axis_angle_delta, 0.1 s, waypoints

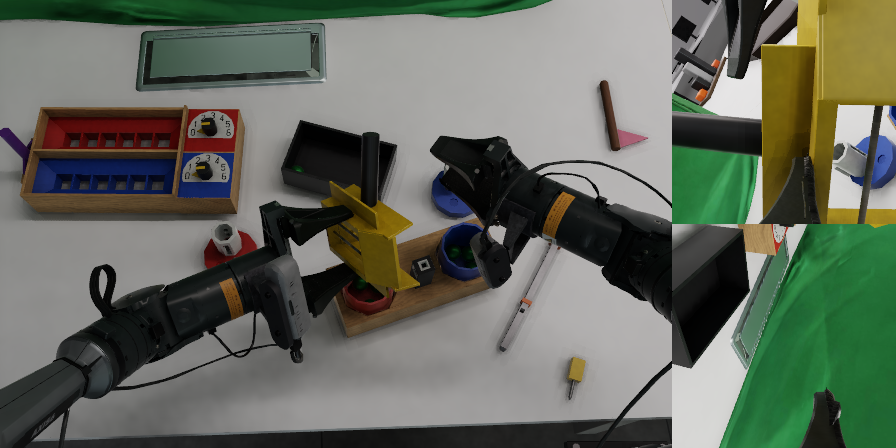R 326 -98 217, 63 72 -29, 11 28 95, 55. L 246 20 199, 42 -88 -20, -61 -11 -79, 65. Camera -13 15 858, 39 2 -92, -4 -100 -4

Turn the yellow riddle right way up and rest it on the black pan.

right position: -2.0 1.3 3.4; rotation: -0.34 -0.67 0.66 28.3; gripper: 5.6
left position: 0.3 -0.3 1.2; rotation: -0.88 -0.47 -0.12 2.4; gripper: 5.2
